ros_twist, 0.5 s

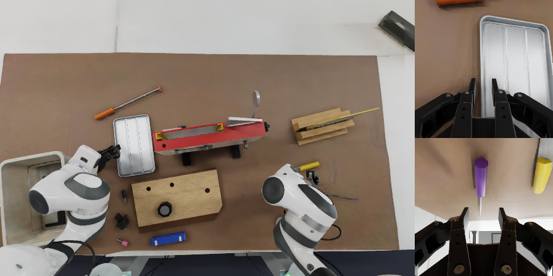R 361 -411 70, -9 -71 -69, 99 -13 0, 47. L 526 355 27, 46 -18 -87, 13 -95 27, 26. Camera 451 16 885, 13 -3 -99, -1 -100 3

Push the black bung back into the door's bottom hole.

right_twist: {linear: {x: 0.000, y: 0.000, z: 0.000}, angular: {x: 0.00, y: 0.00, z: 0.00}}
right_gripper: {position: 0.048}
left_twist: {linear: {x: 0.001, y: 0.000, z: 0.001}, angular: {x: 0.00, y: 0.00, z: 0.00}}
left_gripper: {position: 0.026}
